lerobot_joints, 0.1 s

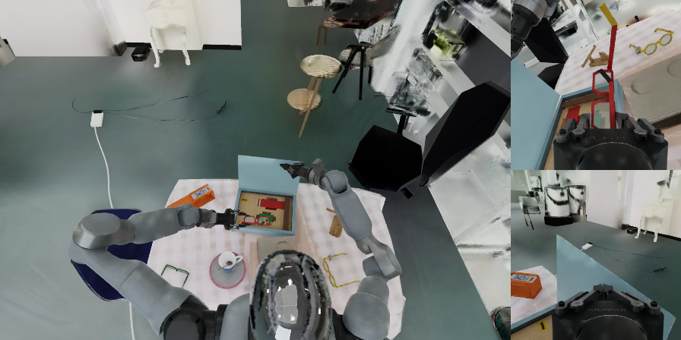R joints -16 61 -9 73 36 -32 -32, 732 -60 266, 61 70 -37, 75 -66 0, 2. L joints 129 33 -57 -105 -48 -22 15, 468 92 184, 27 -81 -53, -89 0 -45, 39. Camera -114 61 1258, 63 0 -78, 2 -100 1
{"right_j1.pos": -16.2, "right_j2.pos": 60.8, "right_j3.pos": -9.0, "right_j4.pos": 73.2, "right_j5.pos": 35.8, "right_j6.pos": -32.5, "right_j7.pos": -32.0, "right_grip.pos": 2, "left_j1.pos": 129.3, "left_j2.pos": 32.7, "left_j3.pos": -56.6, "left_j4.pos": -105.2, "left_j5.pos": -48.0, "left_j6.pos": -22.3, "left_j7.pos": 14.9, "left_grip.pos": 39}

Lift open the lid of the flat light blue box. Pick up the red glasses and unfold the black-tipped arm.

{"right_j1.pos": -24.2, "right_j2.pos": 57.4, "right_j3.pos": -4.5, "right_j4.pos": 82.6, "right_j5.pos": 41.6, "right_j6.pos": -35.5, "right_j7.pos": -28.9, "right_grip.pos": 10, "left_j1.pos": 131.7, "left_j2.pos": 35.8, "left_j3.pos": -60.9, "left_j4.pos": -102.9, "left_j5.pos": -46.6, "left_j6.pos": -24.4, "left_j7.pos": 16.3, "left_grip.pos": 0}
